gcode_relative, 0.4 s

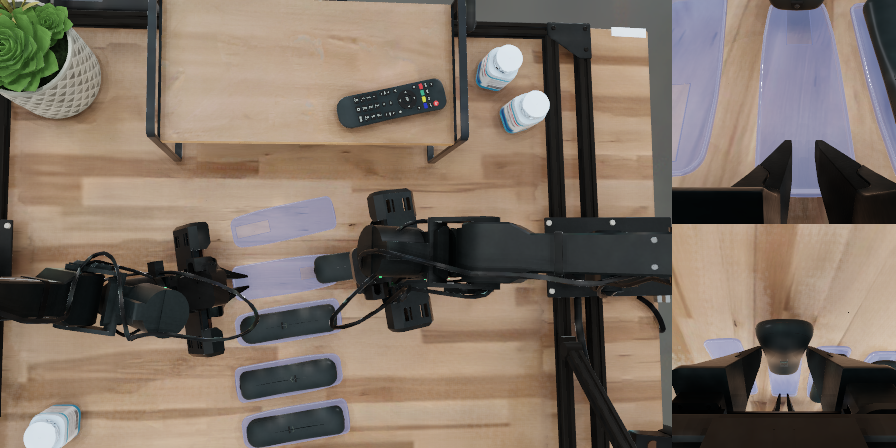R 3 -124 66, -5 33 -94, -99 -14 0, 42. L -25 77 17, 11 -77 -63, -99 -14 0, 11. Camera -1 3 851, 8 -9 -99, -1 -100 9

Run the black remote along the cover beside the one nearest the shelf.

T1 G91 G1 X-1.8 Y5.3 Z-9.7 A0.0 B-0.2 C0.0 S0.0
T2 G91 G1 X-0.1 Y0.2 Z-0.6 A0.0 B0.0 C0.0 S10.4
